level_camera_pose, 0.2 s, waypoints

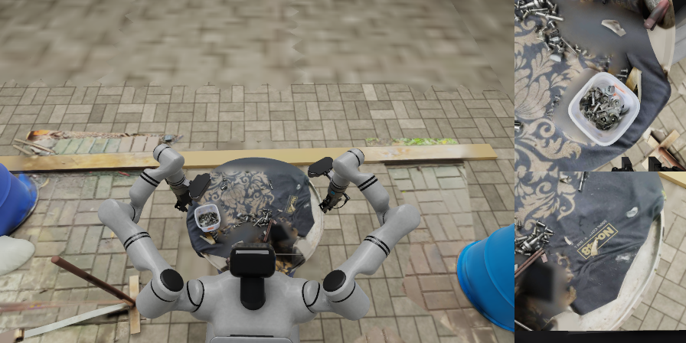R 282 1066 504, 0 100 0, 87 0 50, 16. L -258 1071 515, 0 100 0, -51 0 -86, 23. Camera 1227, 1 85 53, 100 -1 0
R571767376500600500587500550016 L436768379500600500449500414023

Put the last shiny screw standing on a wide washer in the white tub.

L435767379500600500450500414023
